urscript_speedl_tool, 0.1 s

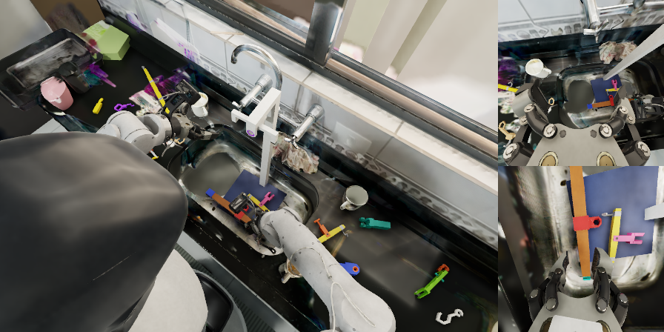R 11 992 280, -35 88 32, 69 1 72, 46. L -138 702 506, 59 58 57, 70 0 -72, 121. Camera 931, 0 89 45, 100 0 0

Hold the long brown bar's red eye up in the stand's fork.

speedl(in_tool([-0.008, 0.003, 0.030, 0.07, 0.05, -0.15]), a=5) # right
rq_move(160) # right
speedl(in_tool([0.000, 0.000, 0.000, 0.00, 0.00, 0.00]), a=5) # left
rq_move(0) # left
